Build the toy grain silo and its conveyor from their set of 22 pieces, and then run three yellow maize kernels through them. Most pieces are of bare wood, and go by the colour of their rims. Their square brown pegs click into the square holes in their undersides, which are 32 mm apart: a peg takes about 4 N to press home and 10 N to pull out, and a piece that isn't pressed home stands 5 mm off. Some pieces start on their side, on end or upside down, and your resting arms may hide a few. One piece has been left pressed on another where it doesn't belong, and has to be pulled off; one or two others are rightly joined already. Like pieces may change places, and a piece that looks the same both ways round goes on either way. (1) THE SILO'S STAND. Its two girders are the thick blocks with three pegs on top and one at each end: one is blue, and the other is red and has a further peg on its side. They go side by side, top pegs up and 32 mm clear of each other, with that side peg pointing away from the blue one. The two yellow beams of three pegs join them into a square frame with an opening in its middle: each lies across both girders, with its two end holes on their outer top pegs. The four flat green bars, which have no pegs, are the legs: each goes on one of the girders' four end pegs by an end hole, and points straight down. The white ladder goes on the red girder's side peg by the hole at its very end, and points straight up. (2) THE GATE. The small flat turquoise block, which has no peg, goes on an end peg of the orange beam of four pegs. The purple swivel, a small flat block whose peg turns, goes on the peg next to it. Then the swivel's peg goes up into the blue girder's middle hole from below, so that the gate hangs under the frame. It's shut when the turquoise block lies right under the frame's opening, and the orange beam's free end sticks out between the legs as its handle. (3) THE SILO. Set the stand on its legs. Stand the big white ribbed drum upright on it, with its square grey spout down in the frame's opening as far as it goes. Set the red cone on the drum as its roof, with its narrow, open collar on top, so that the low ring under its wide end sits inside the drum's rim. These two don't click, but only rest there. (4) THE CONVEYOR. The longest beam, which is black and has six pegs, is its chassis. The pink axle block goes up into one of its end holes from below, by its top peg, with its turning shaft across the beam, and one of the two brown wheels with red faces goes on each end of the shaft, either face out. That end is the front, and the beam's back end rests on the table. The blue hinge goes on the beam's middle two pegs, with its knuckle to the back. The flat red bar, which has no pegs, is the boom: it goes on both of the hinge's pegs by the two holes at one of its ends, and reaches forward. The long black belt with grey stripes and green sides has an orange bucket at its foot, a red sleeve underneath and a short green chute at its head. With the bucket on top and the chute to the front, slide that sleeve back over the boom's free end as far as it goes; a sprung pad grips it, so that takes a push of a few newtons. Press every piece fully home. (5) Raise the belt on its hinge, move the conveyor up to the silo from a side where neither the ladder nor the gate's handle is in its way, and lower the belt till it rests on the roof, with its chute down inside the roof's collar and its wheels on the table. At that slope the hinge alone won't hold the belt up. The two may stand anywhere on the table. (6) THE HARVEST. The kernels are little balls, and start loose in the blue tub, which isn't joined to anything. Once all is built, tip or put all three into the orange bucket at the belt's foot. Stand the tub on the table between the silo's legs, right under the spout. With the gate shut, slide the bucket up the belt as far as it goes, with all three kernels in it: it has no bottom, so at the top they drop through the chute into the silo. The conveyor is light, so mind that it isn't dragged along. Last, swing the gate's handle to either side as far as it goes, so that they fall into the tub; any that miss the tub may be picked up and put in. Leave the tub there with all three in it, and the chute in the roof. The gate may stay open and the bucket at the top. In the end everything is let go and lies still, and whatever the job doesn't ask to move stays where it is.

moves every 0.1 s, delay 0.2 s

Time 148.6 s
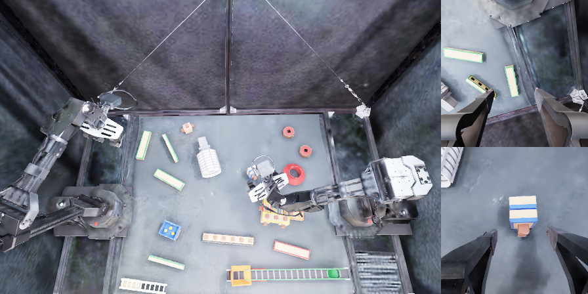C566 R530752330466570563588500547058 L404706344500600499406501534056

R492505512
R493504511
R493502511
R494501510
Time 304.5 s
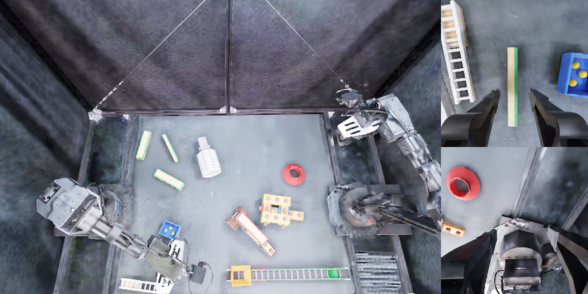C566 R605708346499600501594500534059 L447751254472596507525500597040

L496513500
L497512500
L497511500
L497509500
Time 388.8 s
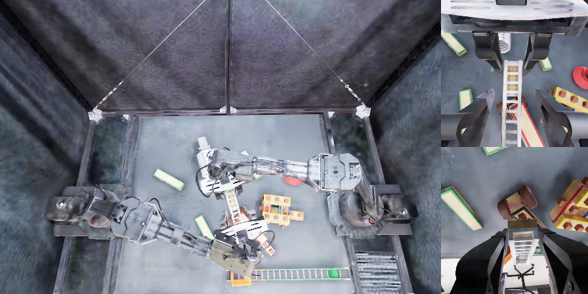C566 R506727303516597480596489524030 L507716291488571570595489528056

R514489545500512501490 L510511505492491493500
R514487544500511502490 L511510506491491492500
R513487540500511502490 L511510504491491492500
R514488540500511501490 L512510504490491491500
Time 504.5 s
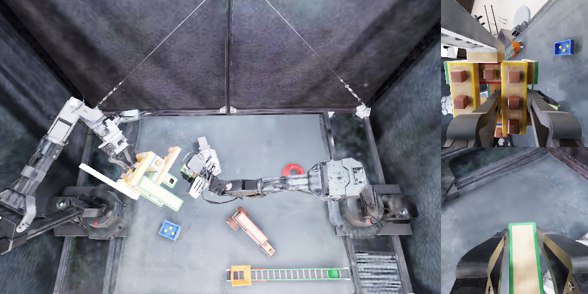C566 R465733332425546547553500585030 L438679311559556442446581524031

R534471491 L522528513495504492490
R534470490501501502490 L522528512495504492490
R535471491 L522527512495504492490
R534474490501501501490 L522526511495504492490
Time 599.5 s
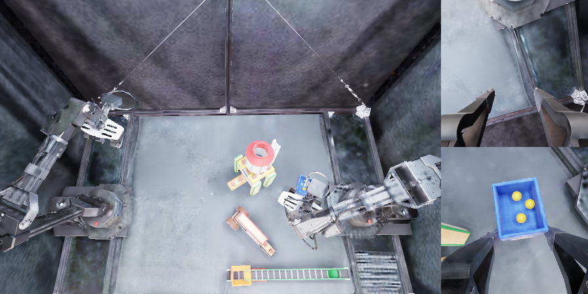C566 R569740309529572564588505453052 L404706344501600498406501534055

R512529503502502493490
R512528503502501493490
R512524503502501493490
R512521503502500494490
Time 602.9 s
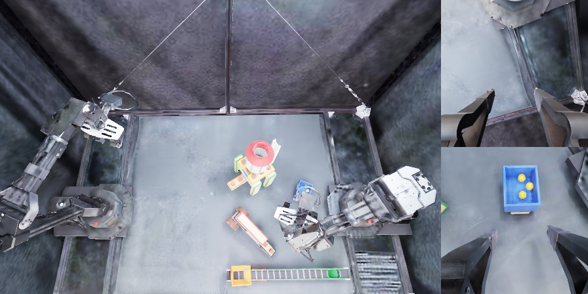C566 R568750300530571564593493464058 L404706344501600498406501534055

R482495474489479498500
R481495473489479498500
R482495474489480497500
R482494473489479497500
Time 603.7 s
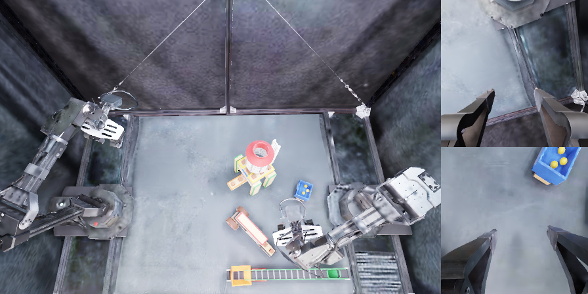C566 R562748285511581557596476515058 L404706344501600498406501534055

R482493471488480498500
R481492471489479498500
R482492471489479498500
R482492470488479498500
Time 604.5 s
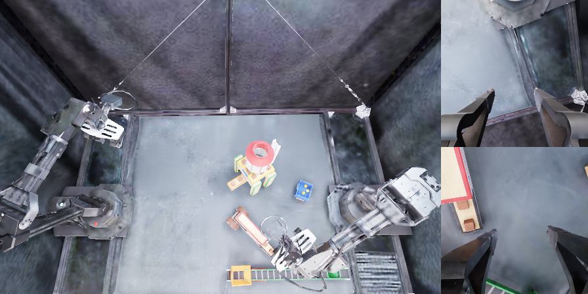C566 R554746271500592539572474564058 L404706344501600498406501534055

R482493470488479497500
R483493470489480497500
R482493471489481497500
R482493471488481498500
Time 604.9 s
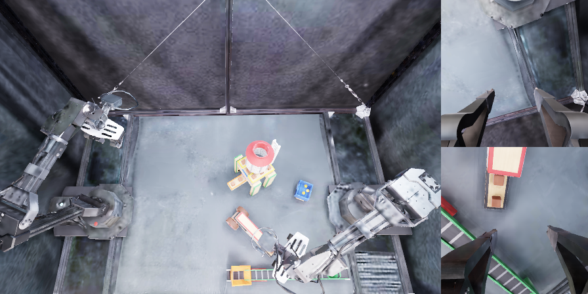C566 R550745263498596527552478583058 L404706344501600498406501534055

R482493472488480498500
R481492472488481498500
R485492480491488500500
R486492482492490500500
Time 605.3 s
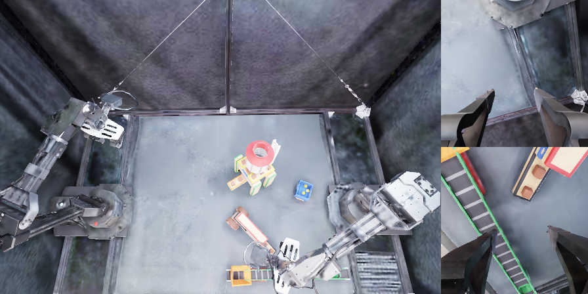C566 R547744255500599515528486595058 L404706344501600498406501534055

R486492482492489499500
R486491482492488499500
R488492486494492501500
R490495488495494502500
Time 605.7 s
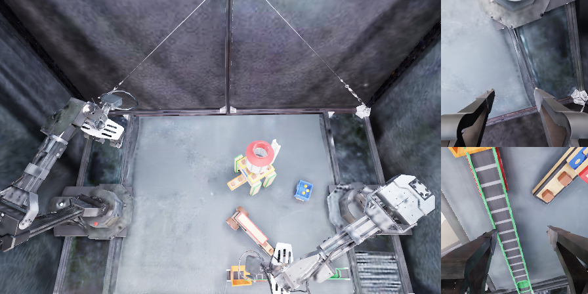C566 R545744251502600509516491598058 L404706344501600498406501534055

R490498489495494502500
R489499489495494501500
R489499488495494501500
R489498488495494502500
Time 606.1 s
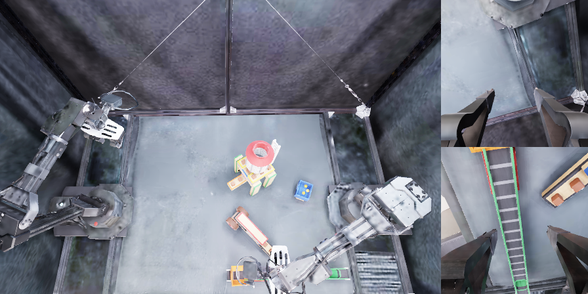C566 R543744248504600505506495600058 L404706344501600498406501534055

R491497489495495502500
R491495491496498503500
R491494493497499503500
R491493494497499503500
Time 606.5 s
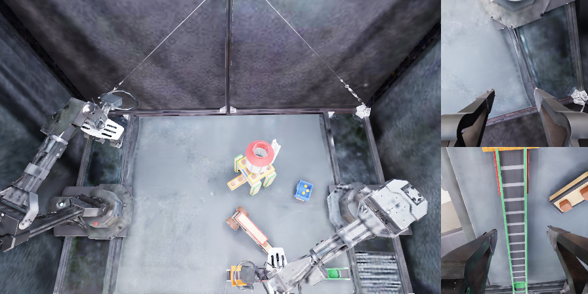C566 R543746246506600502500498600058 L404706344501600498406501534055

R491493494497499503500
R492492494497500503500
R494494496498500503500
R496496498
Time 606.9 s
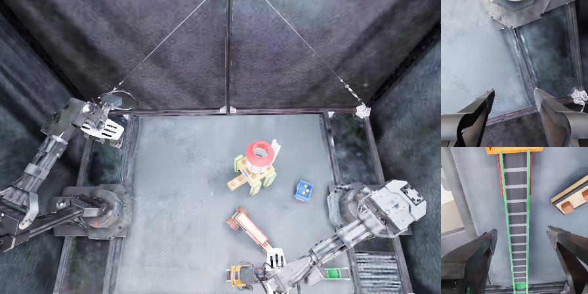C566 R542746245506600501499499600058 L404706344501600498406501534055

R498496498
R499497498
R499497500
R500498500
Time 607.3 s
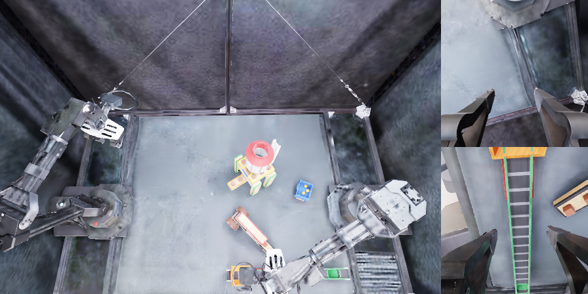C566 R541745245504600500499500600058 L404706344501600498406501534055

R500498500
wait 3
R502513501500500499500
R504523502
R507526504501500497500
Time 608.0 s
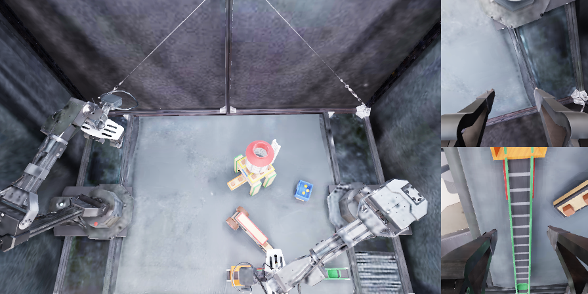C566 R540745244503600499499501600058 L404706344501600498406501534055

R507528504502500497500
R507527503502500497500
R506526503502500497500
R506523503502500497500
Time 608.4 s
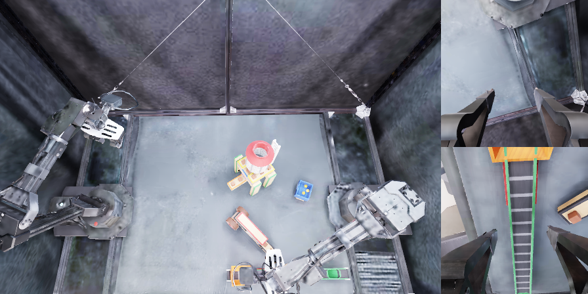C566 R541749244503600499499501600058 L404706344501600498406501534055

R506521503502500497500
R506519503
R506518503
R507516503
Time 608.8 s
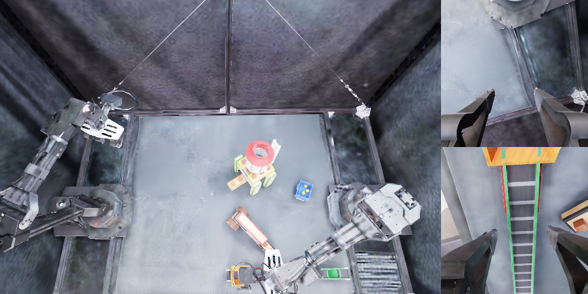C566 R541755244503600499499501600058 L404706344501600498406501534055

R504510502501500499500
R502506500
R503505500
R503505500
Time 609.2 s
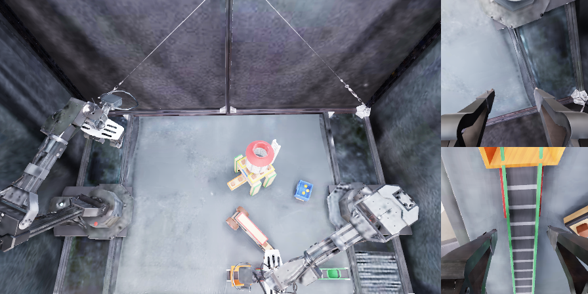C566 R541757244502600499499501600058 L404706344501600498406501534055

R502505500
R502505501
R503505500
R502505500
R502505500
R502504500
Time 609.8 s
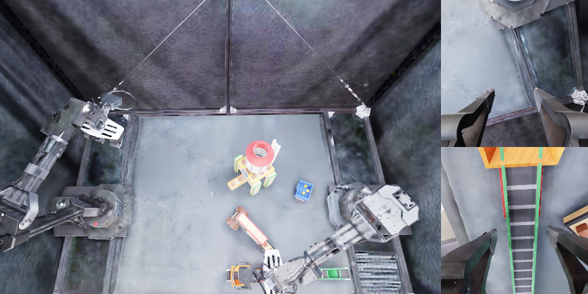C566 R541757245503600499499501600058 L404706344501600498406501534055

R501502500
hold
hold
R501500500499500500460
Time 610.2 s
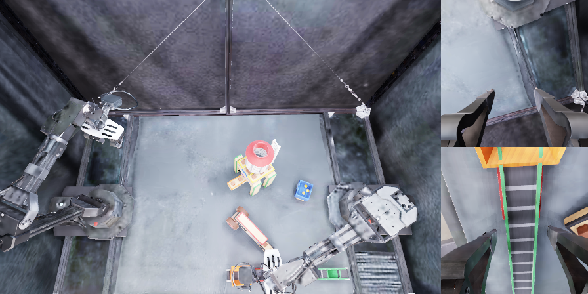C566 R541758245504600500499500600058 L404706344501600498406501534055

R501500499499500500460
R500500499499500500460
R501500500500500500470
R500500501500500500470
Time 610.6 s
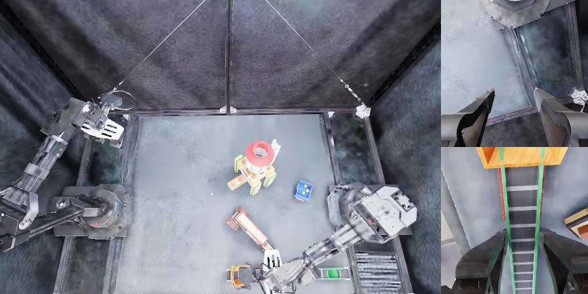C566 R541758244504600499499501600031 L404706344501600498406501534055

R500500501500500500470
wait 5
R501485500 L505502496500506501500
R501470500 L511506492500511502500
R499460499 L514507489501515503500
R496453498 L513507488501516504500
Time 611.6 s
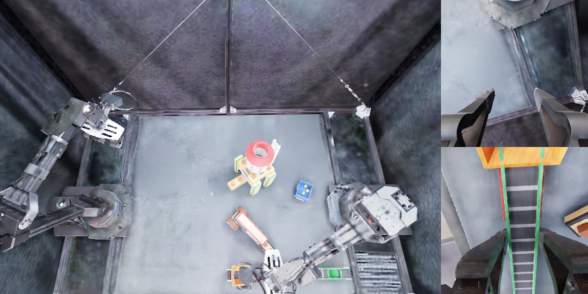C566 R542757245505600500499500600031 L405706343500600498407501536055

R495451498 L512506489501515504500
R495450498 L512506489501515504500
R495462498 L509505492500511502500
R496462497 L509506492500511502500
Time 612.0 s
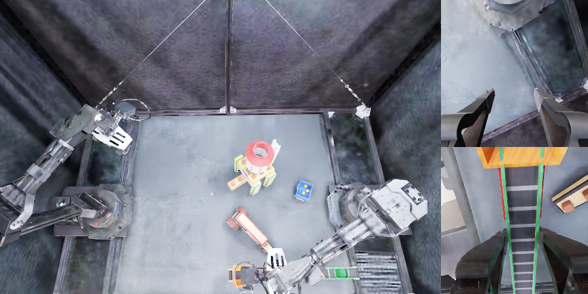C566 R542743245506600500499500600031 L410708340495600499415496552055

R496458497 L509506492501512503500
R496452498 L512507490501515504500
R497462498 L509506492500511503500
R497462499 L509506493500510503500
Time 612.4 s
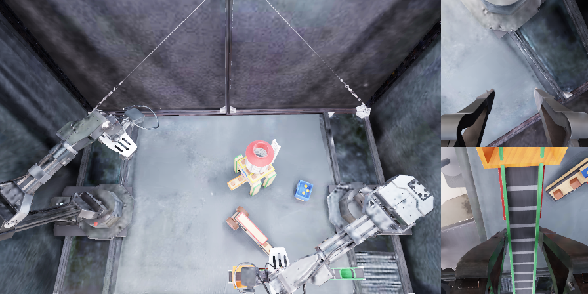C566 R542731245506600500498500600031 L413710337492600501423494563055

R497458498 L510507492500512504500
R497451498499501503490 L512508490501514504500
R497461498499501503490 L509506492500511503500
R497461500 L509506492500511503500
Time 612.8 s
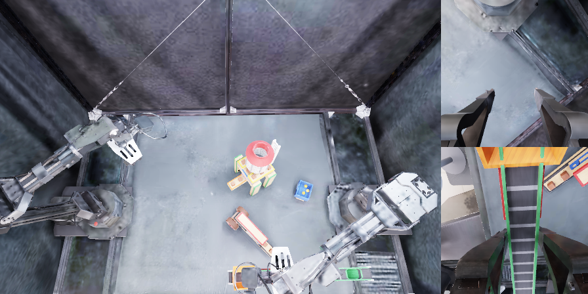C566 R542721245506600500498500600031 L417711335489599502431491571055

R496458500499499502490 L510507492500512504500
R496452502499498502490 L512508490501515504500
R496465502499498502490 L508506492501511503500
R491475509499491503490 L510507491501514504500
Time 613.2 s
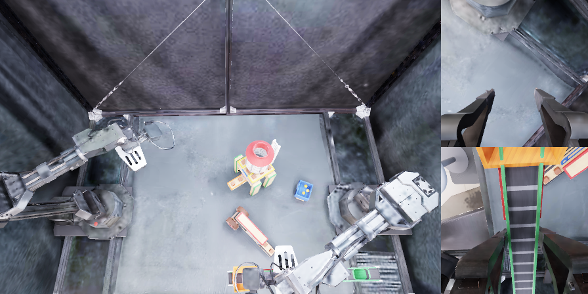C566 R542707245505600500497500600031 L421713331486599505443488582055

R486479515499484503490 L515509488501518505500
R482481521500480504490 L519510485501522506500
R482483523500480504490 L520511484501524507500
R482480523500479503490 L520510485501523507500
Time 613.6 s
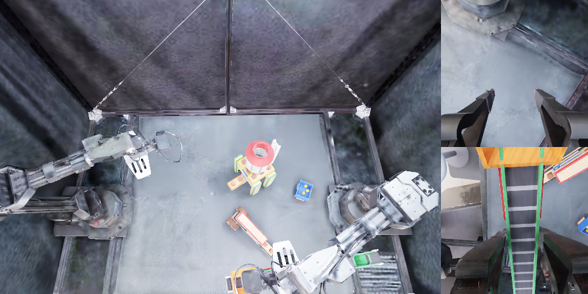C566 R539698248503600499481501598031 L426715328483598509460485590055

R482476523500479503490 L520509486501523506500
R482470523500479503490 L521508486502523505500
R482467523501480503490 L523507486502522505500
R482472522501480503490 L524506486502522505500
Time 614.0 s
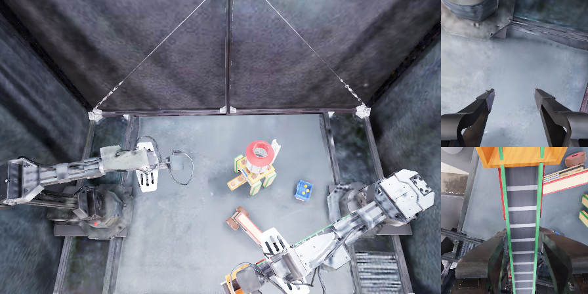C566 R533691256500600499454500589031 L432719323477596514488482598055

R483477522501479503490 L524506486502523505500
R483486523502479503490 L524505486502523504500
R483492522502480502490 L524505486502523504500
R483496523502480502490 L525505486502522504500
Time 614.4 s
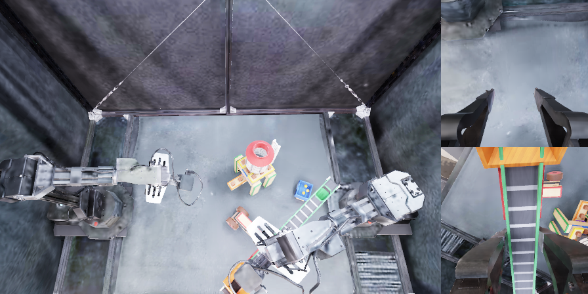C566 R528683263497600500433498574031 L439722318475594522513481597055

R483498523502480502490 L525506486502522505500
R483498524503479502490 L525505485502522505500
R482499523503479502490 L525505485502523504500
R482499523503479502490 L524505485502523504500
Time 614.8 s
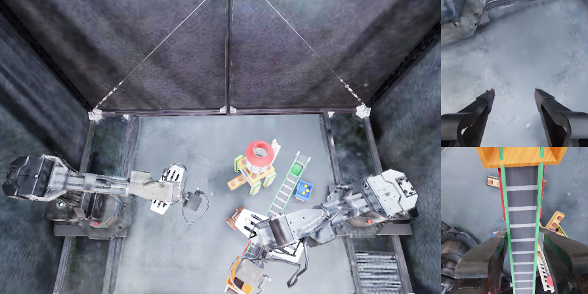C566 R522681271495600502413495549031 L447726313475592531543482588055

R482499523503480502490 L524505485502522504500
R483498524503480502490 L525505484502522505500
R483498524503480502490 L525504484503522505500
R483499523503479502490 L524504485503522505500
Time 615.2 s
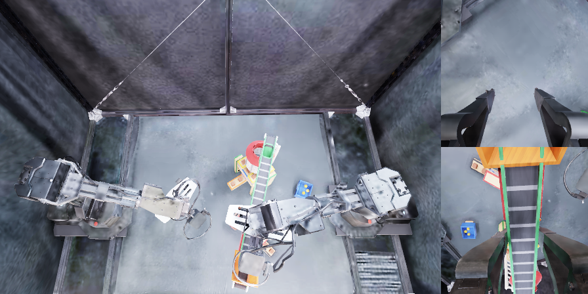C566 R516682278493600504403492522031 L455729308478589540567485573055

R483500524504479501490 L524505485503522505500
R483503524504479501490 L524504484502522504500
R483508524505480501490 L525504484503522504500
R483514525505480501490 L525504484503523504500
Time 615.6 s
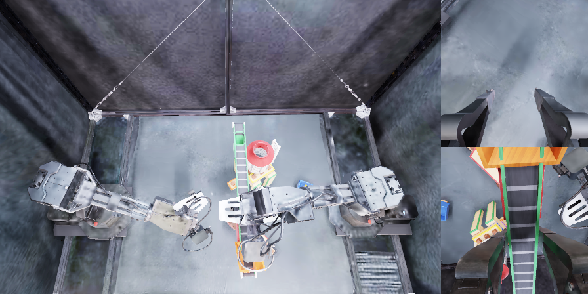C566 R510682286491599506401491493031 L463732303482586548585489551055

R484521525505480499490 L524504484503523505500
R485523525506480499490 L524503484503522505500
R485523525506480499490 L524503483503522505500
R485521525506480499490 L525503483504522504500
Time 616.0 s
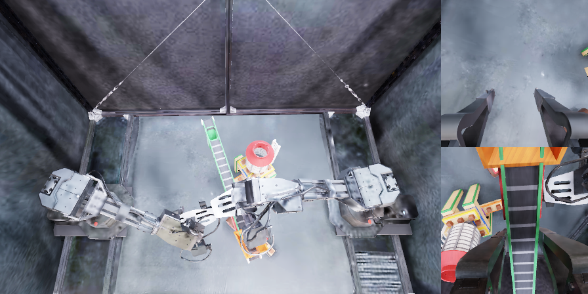C566 R504687293488599509407492465031 L471735298489583555597496526055

R486520525506480498490 L525503483504522504500
R486526525506480498490 L524502483503521504500
R486532525506481498490 L524502484504521504500
R490524518504488498490 L517499488502515502500
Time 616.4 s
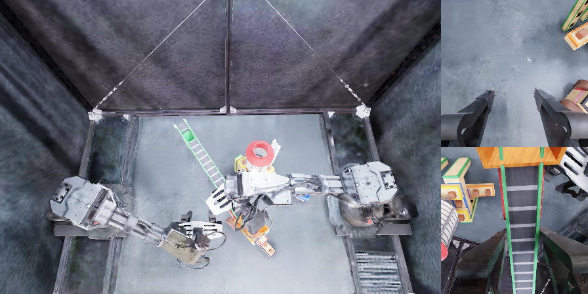C566 R498694300486598513420496441031 L479738293498580560600503499055

R495528511502495499490 L514498490502512502500
R498534505 L514498491502512502500
R499540503 L516499489503514502500
R500526503 L513497491502511501500
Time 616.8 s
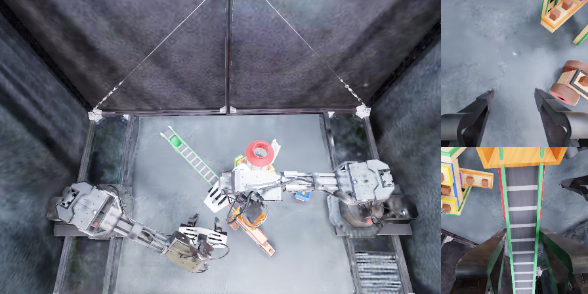C566 R495703304486598515429500430031 L484740290504578563598509483055

R500524504 L513497490502511501500
R500527504 L515497489502512502500
R500531504 L517498488503514502500
R498530506500501501490 L520499485504518503500
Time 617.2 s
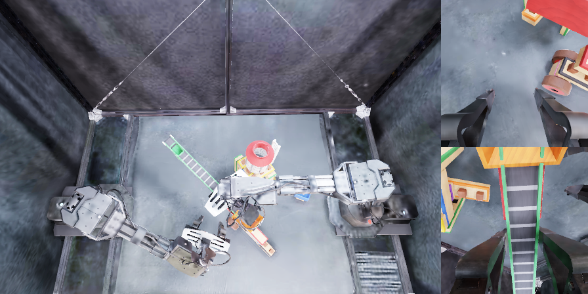C566 R495718304487598515430501428031 L488742287510576564594514469055

R497529506 L522500484504520503500
R498520507 L516498488503514502500
R499511505 L516497488503513501500
R499503504 L517497487503515502500
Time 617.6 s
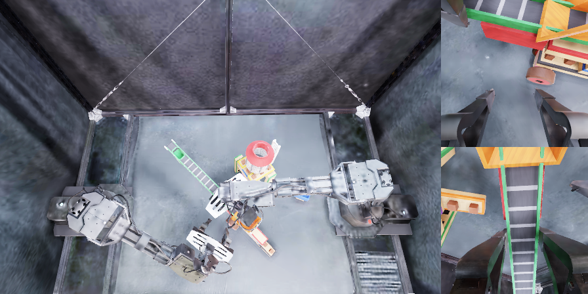C566 R494728305485598515430500428031 L494744283518574565585522452055

R500502504 L516497488503514502500
R500502504 L513499493502510501500
R500501503 L511500498501507500500
R500500502 L510499499500505499500
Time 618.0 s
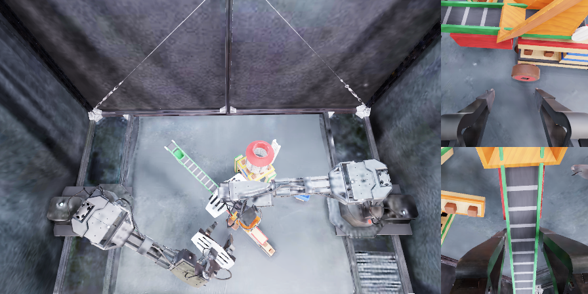C566 R494730306486598515430501428031 L498746279525572565575527440055

L509498501501504499500
L509499503501504499500
L509499504501504500500
L509499504500503500500
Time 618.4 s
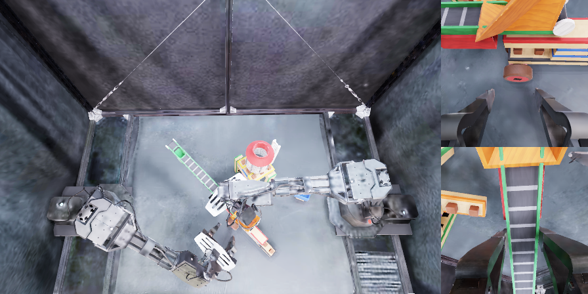C566 R494730306486598515429501429031 L501748278528572564572529436055

L506497504
L505493502
L504492502
L504492501
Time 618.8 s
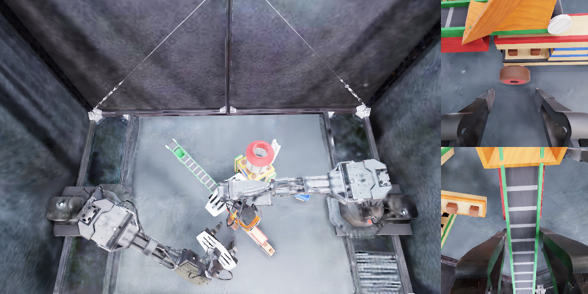C566 R494730306486598515429501429031 L502750279529572563569530434055

L504492501
L504491501
L503493502
L502493501
L502493500
L502494499
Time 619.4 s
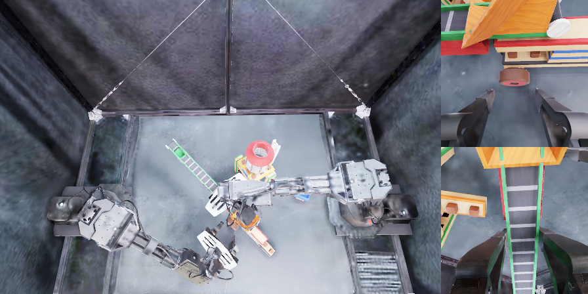C566 R494730306486598515429501429031 L503750280529571564569530434055

L501497499
L500497500
hold
hold
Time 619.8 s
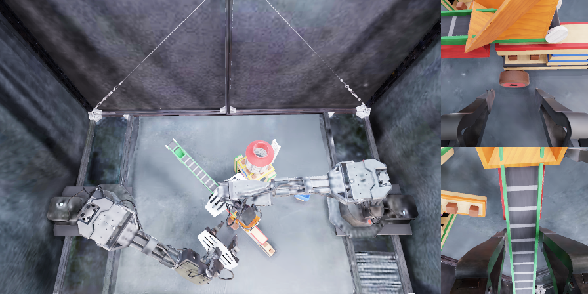C566 R494730306486598515429501429031 L503749279530571563569529434055

hold
hold
L502509507
L503515512501501501500
L503520515
